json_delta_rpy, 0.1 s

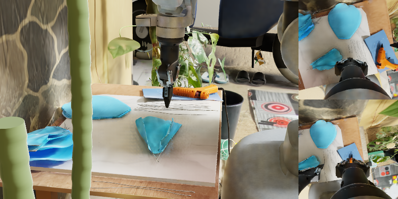R 379 -206 89, 4 0 -100, -10 -100 0, 14. L 341 -25 34, 3 0 -100, -18 -98 -1, 0. Camera 130 1038 439, 22 -91 -34, -97 -24 0

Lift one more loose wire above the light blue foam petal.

{"right": {"grip": 0.13}, "left": {"position": {"x": -0.7, "y": 3.9, "z": 10.4}}}
